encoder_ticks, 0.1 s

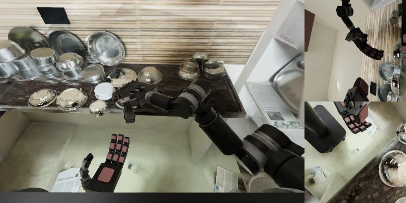R joints 153 -105 -129 -69 28 53 6, 522 106 126, -27 81 -52, 84 -7 -54, 117, tips -36 84 168, 69 211 227, 67 238 202, 64 257 170. L joints 109 87 110 80 -36 13 37, 378 247 35, 75 63 20, -63 77 -8, 117, tips -33 -92 164, 54 -218 212, 49 -245 187, 46 -262 154. Torso joints 76. Base. Camera 110 1 685, 66 1 -75, 0 -100 -1
3786,859,580,1268,2362,2653,2114,117,-36,84,168,69,211,227,67,238,202,64,257,170,3286,3043,3296,2964,1644,2195,2464,117,-33,-92,164,54,-218,212,49,-245,187,46,-262,154,76,0,0,2048

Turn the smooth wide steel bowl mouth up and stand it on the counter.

3787,859,579,1268,2362,2653,2114,117,-37,84,168,69,210,227,67,238,202,64,257,170,3286,3043,3296,2964,1644,2195,2464,117,-33,-92,164,55,-218,212,50,-245,187,46,-262,154,76,9,-3,2048
